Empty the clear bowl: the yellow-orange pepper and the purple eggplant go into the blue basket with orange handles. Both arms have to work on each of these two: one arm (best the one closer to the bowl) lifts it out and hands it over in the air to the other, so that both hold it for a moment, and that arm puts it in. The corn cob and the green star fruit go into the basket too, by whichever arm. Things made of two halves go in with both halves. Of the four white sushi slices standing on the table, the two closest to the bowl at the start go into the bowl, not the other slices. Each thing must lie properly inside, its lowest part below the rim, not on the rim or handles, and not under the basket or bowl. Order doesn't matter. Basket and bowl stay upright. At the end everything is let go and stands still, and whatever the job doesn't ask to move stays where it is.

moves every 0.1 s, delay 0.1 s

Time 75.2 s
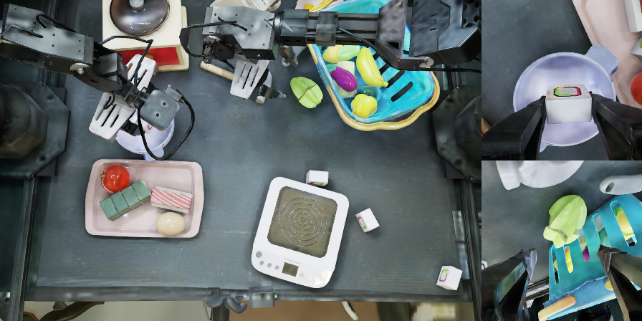C576 R524693340557582503537471588056 L456688317521597492451504413037

R509520502498491501500 L495505502
R510519500499494500500 L495505502
R511519499499496500500 L495505502
R512518499 L495505501
R511517499 L495517503
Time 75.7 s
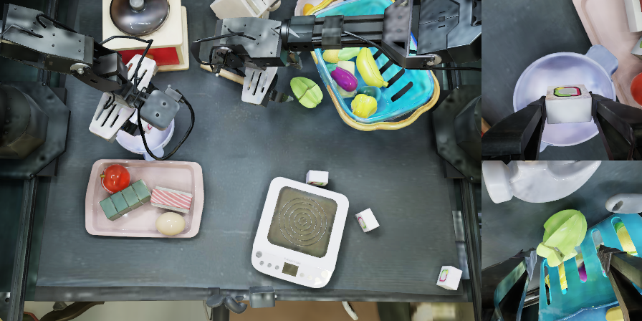C576 R529701341556583507530472591056 L456688317521597492451504413037

R509515499 L495527504
R507512499 L495532504
R505509499 L493526504
R505507500 L493522503
R505507501 L493521503
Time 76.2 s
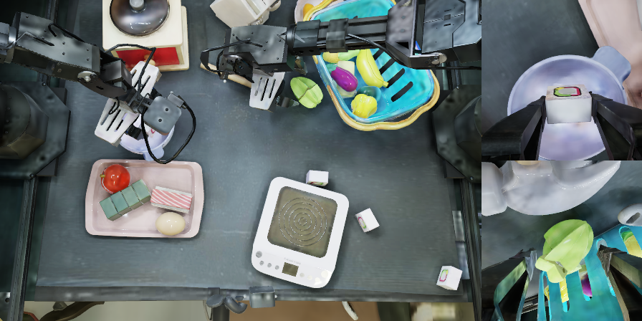C576 R532705340555583507529473592056 L457696318522597492450504413037

R505507501 L494520503
R504507500 L494518503
R503505500 L493514502
R504505500 L492514502
R504505500 L493514502
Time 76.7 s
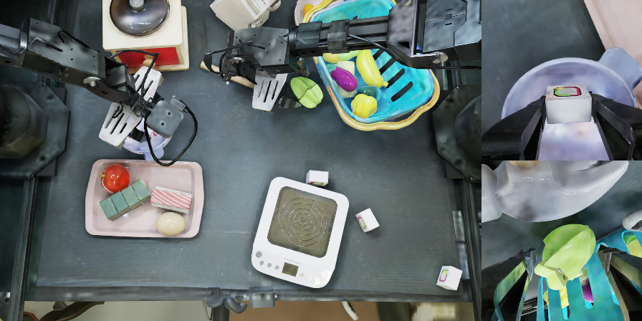C576 R533707340555583507529473592056 L457700318522597492450505413037

R504506500 L492515502
R504506501 L493515502
R503505501 L493512502
R503504500500500499494 L492510502500500502514
R502503500500500499494 L492508502500500502511
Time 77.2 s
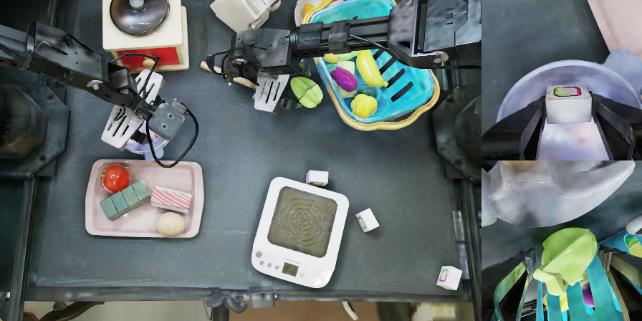C576 R534708341555583507529473592055 L457703318522597492450505413038

R501502500500500499488 L493507502500499503507
R501502499500500499488 L492507502500499503500
R501503499500500500488 L492507502500500503500
R501503500499500500488 L492507502500499503500
R501502500499500500488 L493507502500499503500
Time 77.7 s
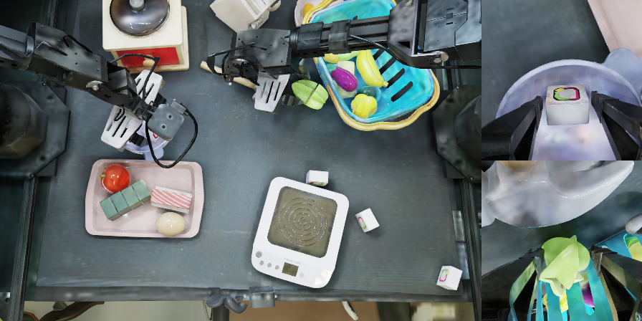C576 R534708341555583507529472592041 L457704318523597492450505413046

R502502499499500499488 L493506502
R501502500500500499488 L492507502500499503500
R501503500500500499494 L492507502500499503500
R501503499499500499494 L492507502500499503500
R501503499499500499494 L493506502
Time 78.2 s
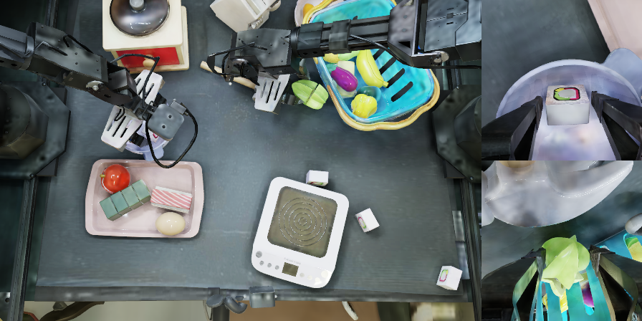C576 R534708341555583507529472592038 L457704318523597492450505413046

R501503499500500499504 L493506503500499503500
R501503500 L494505502
R501503499 L494505502
R501503499 L495505502
R501503500 L495505502
R501503499 L495504502
R501503499 L495504502
R501503499 L495504502
R501503499 L495504502
R501503499 L495504502
R501503499 L495504501
R501503499 L495504502
R501503499 L496504501
R500503499 L496503501
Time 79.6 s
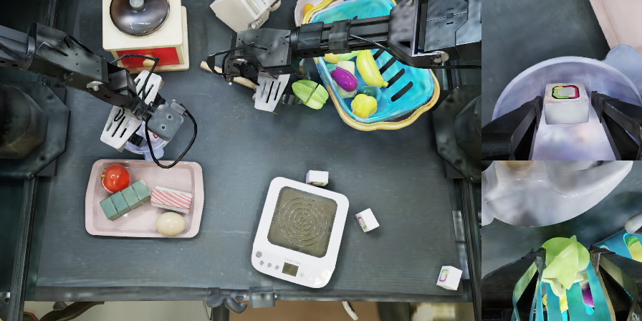C576 R534708341555583507529472591038 L456705318521597493450504413046

R501503499 L496503501
R501503499 L496503501
R501502499 L496503501
R501503499 L496503501
R501503499 L497502501
R501502500 L497503501
R501502499 L497503501
R501502499 L497502501
R501503499 L497502501
R501502499 L497502501
R492491499 L497502501
R484478498 L497503501
R477469497 L497502501
R483480498 L497502501
R478474496 L498478502500501501500
R470463495 L498455502
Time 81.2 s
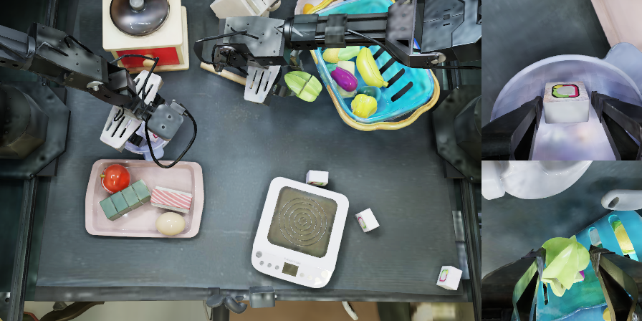C576 R528698341556583507531471591038 L455704318520598492450504413046

R473450494499500502500 L518448498500509498500
R480445494500502503500 L538453493501516496500
R496450496501505505500 L545469491501519496505
R509458498502507506500 L542480489501518498505
R516460499502508508500 L540486488501517498500
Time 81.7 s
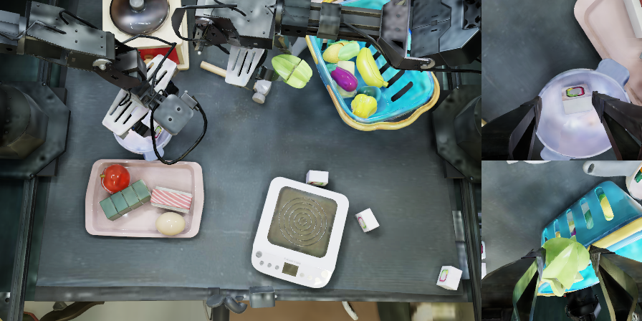C576 R522677340553585505536472589038 L466687317520597490435506425050

R524463500502508508500 L539490487501516498500
R529468502502509508500 L540491487501516497500
R531470503503509508500 L541491487500516497500
R534478502503510508500 L540493486500516497505
R538486502503510508500 L540494486500516497505
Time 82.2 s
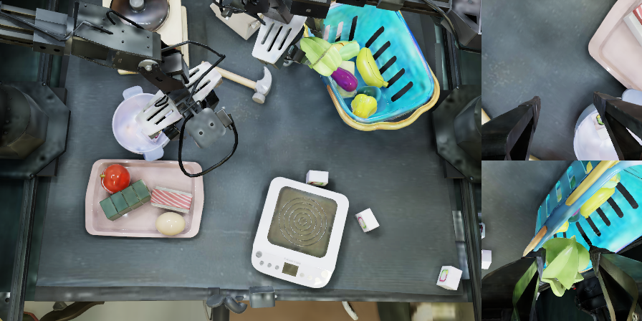C576 R534662340543590503551473581038 L482685315520597487419509442052

R539491502502509508500 L540495485501517497500
R541497503502509507500 L540495486500517497500
R541503502502509507500 L540495486500516497500
R541507503502509507500 L541495486500516497500
R526507501501506504500 L528494488500511497500
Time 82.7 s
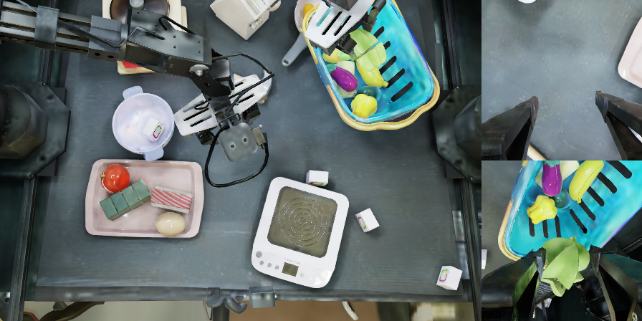C576 R550660342534594501564476573038 L496685312518597484409511461055

R525511502501506504500 L528493487500511497500
R529516501502507504500 L532493487500513496500
R535518502502509506500 L538493485500516496500
R531522503502508505500 L541493484500517496505
R524526502501506503500 L543493484500517496505
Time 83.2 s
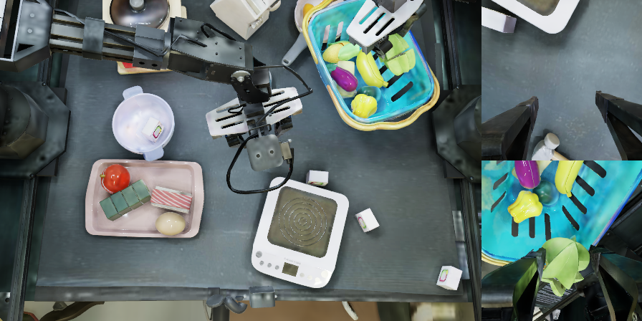C576 R563664343525597501573480565038 L510685309518597482403514479056

R518526501500504502500 L539492485500516496500
R510519500 L538492485500516497500
R504511501 L536492484500515497500
R500507500 L532492485500514496500
R499505501 L526491486500511496500
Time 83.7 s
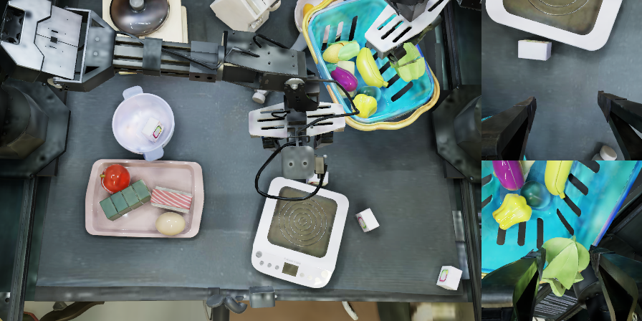C576 R569670343521598501577483561038 L527687306515597480401516503059

R499505501 L520494487500508496500
R499505501 L513497488499505497500
R499505500 L509499489499504498500
R499505500 L507497490500504497500
R499505500 L506495490499503497500
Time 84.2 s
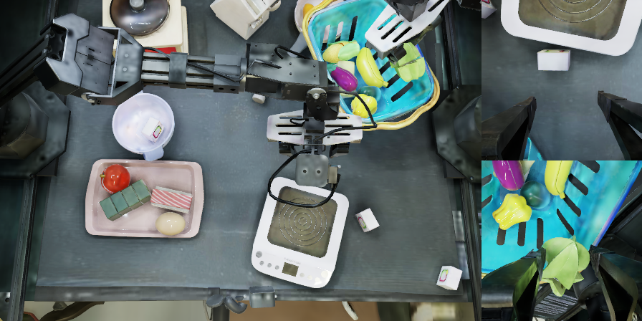C576 R569670343521598501577483561038 L532690305514597479402516509059

R499505501 L507494490499503497500
R499505500 L507494491499503497500
R499505501 L507494491500503497500
R499505500 L505492491500503497500
R499504500 L504490492499502497500
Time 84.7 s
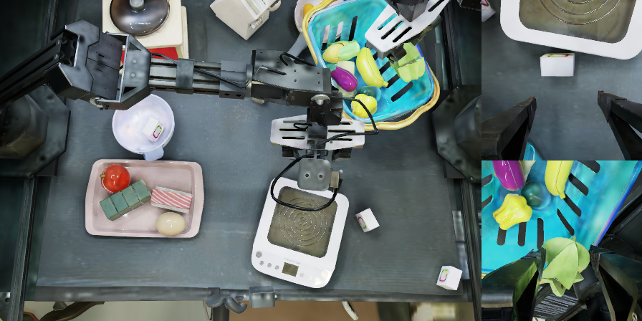C576 R569670343521598501577483561038 L534693303514597479402517511059

R499505500 L503488492499502497500
R499505500 L502488493499502497500
R499505500 L503487494499502497500
R499505500 L502488494499502497500
R499505500 L502487494499502498500
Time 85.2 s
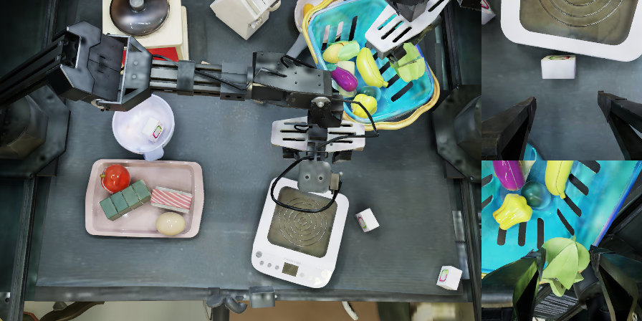C576 R569670343521598501577483561038 L534693303514597479402517512059

R500503500 L502488494
L502488494
L502488494499501497500
L503487494499501497500
L502488494499501497500
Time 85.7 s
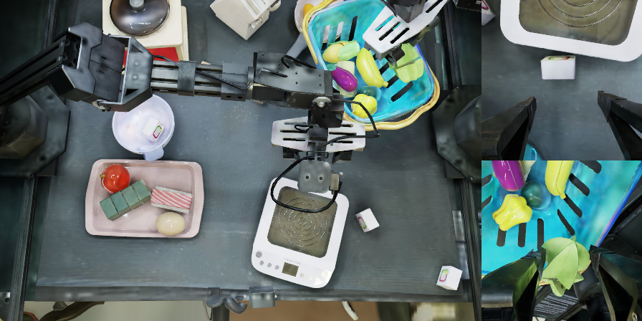C576 R569671343522598501577482561038 L535693303514597479402517512059

L501488494
L502488494
L501488494
L501487494
L501488494
L501488494
L501488494
L501488494
L501487494
L501488495
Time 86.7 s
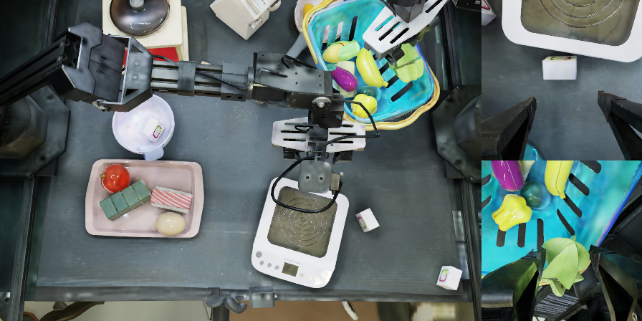C576 R569671343522598501577482561038 L535694303514597478402517512059

L501488496
L501489498
L502491499
L501494500
L501494500
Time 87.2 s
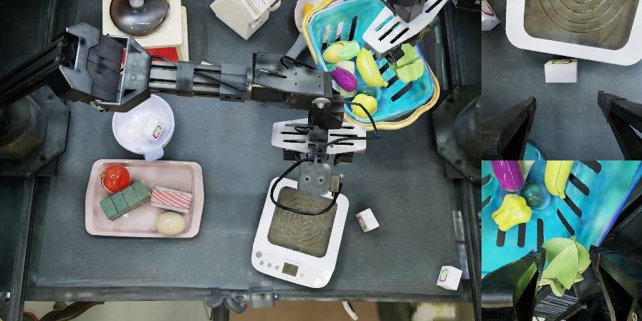C576 R569671343522598501577482561038 L535692302515596478402518513059

L501493500
L501503499501499497500
L502512498501498495500
R500515500 L502516497501499496500
R500530500 L501516496
R500531500 L501512497
R501533500 L501514497
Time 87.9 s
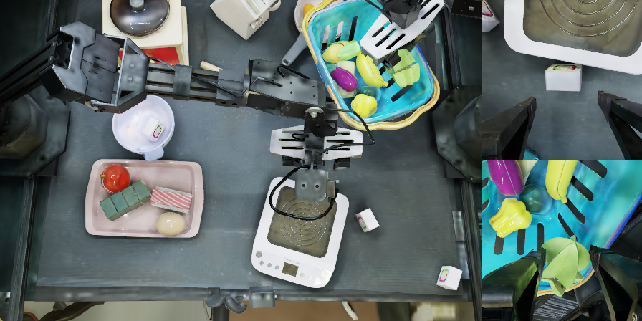C576 R569678343522598500577482562038 L536697300520596479403523512059

R501537500 L501518497
R501533500 L501519497
R500531500 L499523498
R500531500 L500523497
R501528500 L500522497
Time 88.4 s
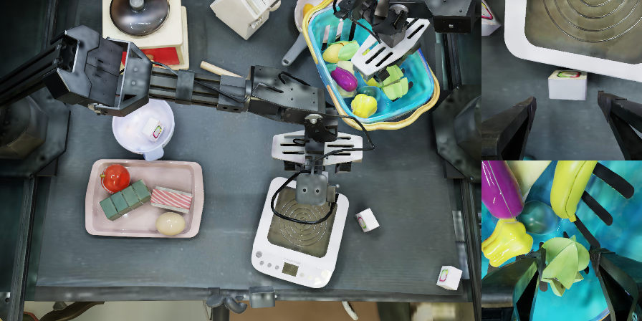C576 R569692343522598500577483562038 L537701299521595479404524511059

R501523500 L499523497
R501513500 L500517499
R501506500 L499512500
R500503500501501499514 L499509500501500501494
R501502500501501499511 L499509500501499501494
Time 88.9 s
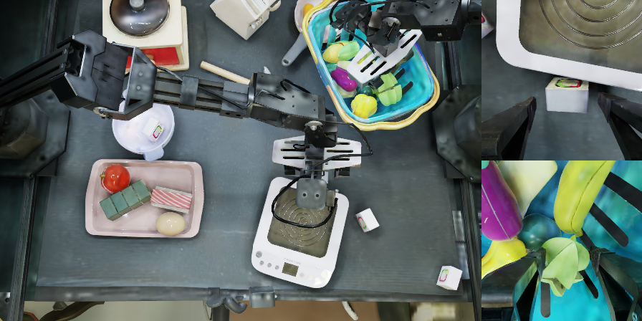C576 R570697343522598500577482561041 L537704298521596479403523512058

R501502499501500500507 L498509500501500501488
L498509500500500501488
L498509501500500501488
L498508501500499501488
L498508502501499502488
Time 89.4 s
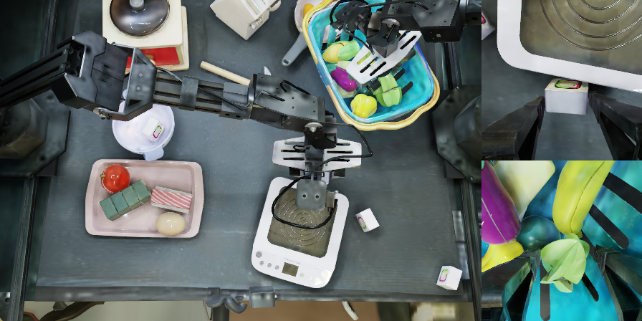C576 R570698343522597501577482561048 L538705298521595479404524512040

L497508502501500502488
L498506501500500501494
L498507501500500501494
R497480501 L498484501500499502494
R495460500 L497462502501499502504
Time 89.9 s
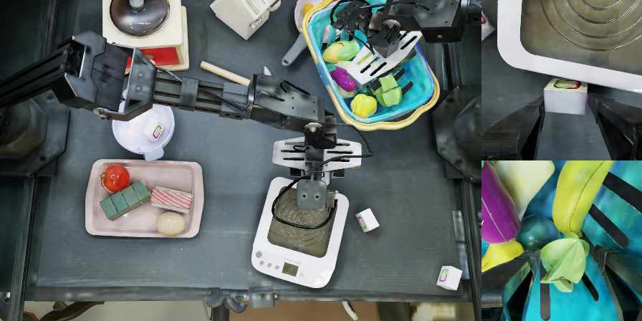C576 R570697343522597501577482561048 L538704298521596479404524512040

R498447499500500500506 L487448506500495501500
R503444497500500501506 L477443510500490500500
R510453495500500501510 L466460513500487501500
R514460493500500501507 L461481516500486502500
R515466493 L460494517500485502500
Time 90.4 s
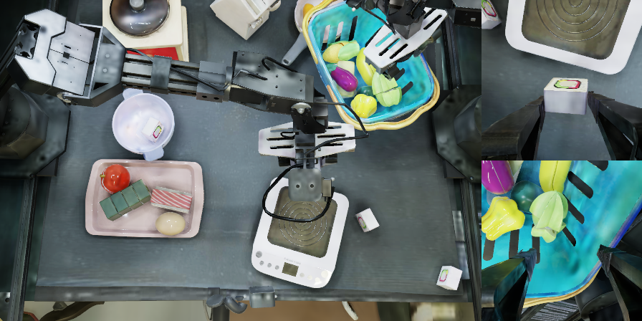C576 R574677341523597501578481560059 L526687300520596481402520499040

R509477496 L473499515500489501500
R502488499 L473499514501489502500
R498495501 L468501517501487503500
R496496501 L462500519500485503500
R496497501 L474501515500490501500
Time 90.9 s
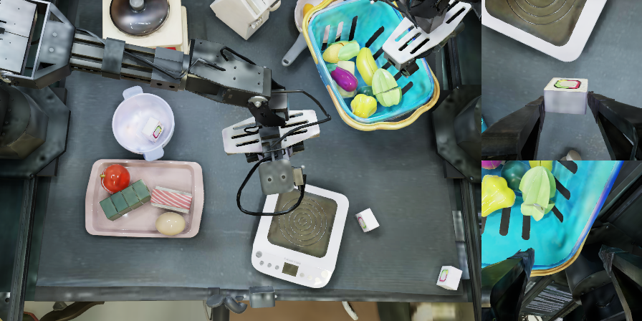C576 R578672340523597501578481560059 L512686303520597484403517482040

R495497501 L473502517500489502500
R496497501 L467503517500487503500
R496497501 L461503519500485503500
R496497502 L473503515501489502500
R495497502 L473504516501489502500
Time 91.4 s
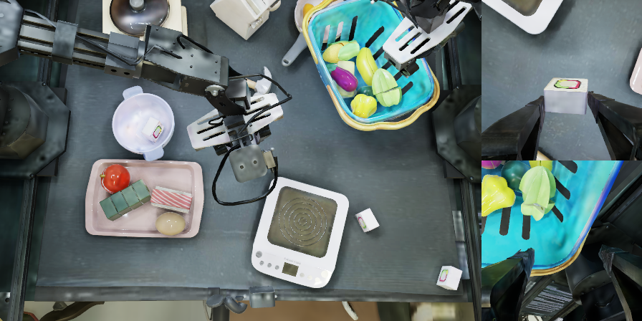C576 R578672340523597501578481560059 L499684307520597487407515467040

R495497501 L467505517500487503500
R495497502 L460504519500485504500
R496497502 L472505515501489503500
R496497502 L472506515501489503500
R496497502 L466507515500487503500
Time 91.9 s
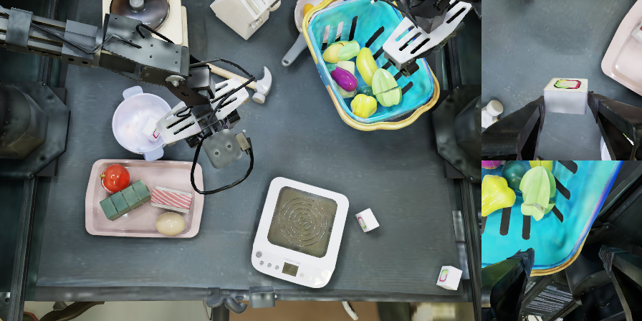C576 R577672340523597501578481560059 L487684311519598489413512453040

R496497502 L460506518500485504500
R496497501 L472505515500490503500
R496497501 L471507515501490504500
R495497502 L466507515501487504500
R496497501 L460507517500485505500
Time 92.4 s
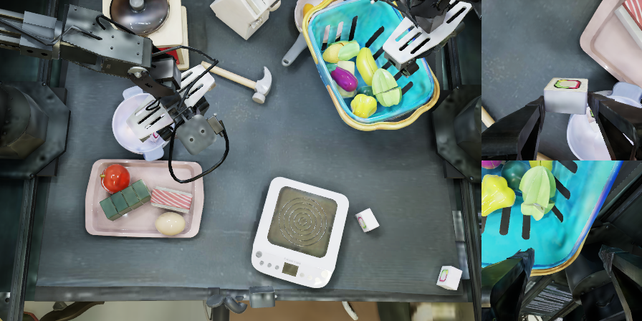C576 R578672340523597501578481560059 L472683315518598492423509437040

R496497502 L471508514500490504500
R495497502 L471508514500489504500
R496497502 L468508514501489505500
R496497501 L467508514501488505500
R496497502 L471508513500489505500
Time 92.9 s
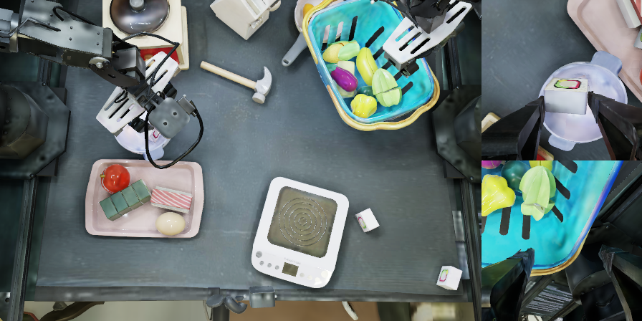C576 R578672340523597501578481560059 L460683319517598494434507426040

R496497502 L479508510500493504500
R496497501 L483512509500494504500
R496497502 L485514507500495504500
R496497501 L487515507500495504500
R496497501 L488514507501495504500
